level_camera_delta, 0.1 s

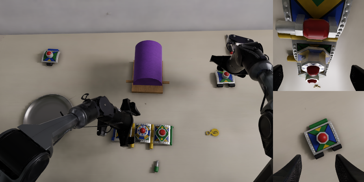R 330 754 440, 12 94 31, 92 0 -38, 48. L -23 803 233, 50 87 -2, 3 0 100, 94. Camera 872, -2 90 43, 100 3 0

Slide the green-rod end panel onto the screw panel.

R505515502500498498501 L500500500500500500501
